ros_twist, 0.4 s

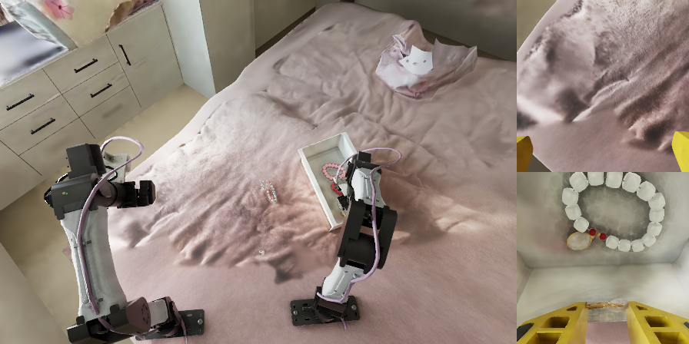R 282 -381 66, -7 -20 -98, 24 -95 18, 26. L 280 281 306, 48 1 -88, 1 -100 -1, 94. Camera -117 -39 979, 54 -3 -84, -8 -100 -2

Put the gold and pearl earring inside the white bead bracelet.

right_twist: {linear: {x: -0.001, y: 0.001, z: -0.023}, angular: {x: 0.03, y: 0.08, z: 0.00}}
right_gripper: {position: 0.023}
left_twist: {linear: {x: 0.000, y: 0.000, z: 0.000}, angular: {x: 0.00, y: 0.00, z: 0.00}}
left_gripper: {position: 0.094}
